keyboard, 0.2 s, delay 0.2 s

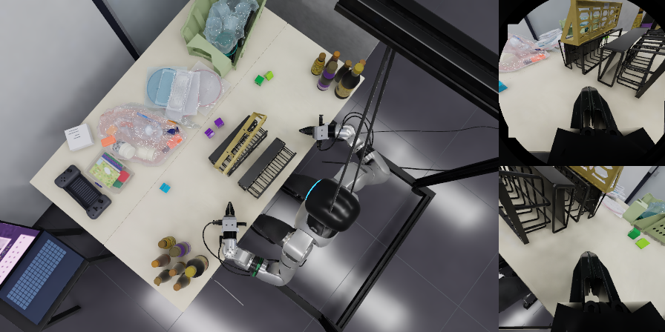R 199 1363 358, -92 38 12, -3 -36 93, 0. L -79 1352 68, -2 26 97, 100 5 1, 0. Camera 1410, 0 99 16, 100 0 0

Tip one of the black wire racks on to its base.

R> a2 r1 s11 i2 q6 j2 L> d18 f4 s2 i3 j1
